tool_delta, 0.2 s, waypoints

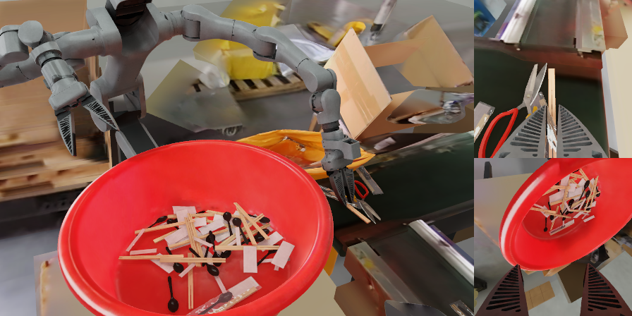R -377 554 892, 52 62 -59, 86 -39 33, 119. L 362 851 995, 24 87 -42, -87 0 -50, 19. Camera 927, 0 56 83, 100 0 0

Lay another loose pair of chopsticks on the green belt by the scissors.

L501498501500500500501
